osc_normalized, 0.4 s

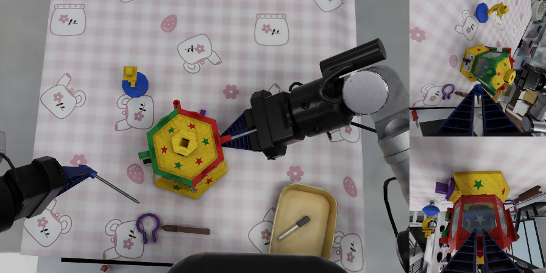R 340 -17 113, -17 75 -64, -97 -22 0, 11. L 263 219 190, 41 -55 -73, 45 -57 68, 13. Camera 162 15 968, 21 1 -98, 3 -100 0

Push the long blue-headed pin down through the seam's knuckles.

[0.000, 0.000, 0.000, 0.000, 0.000, 0.000, 1.00, 0.150, -0.118, 0.160, 0.137, -0.318, -0.315, 1.00]
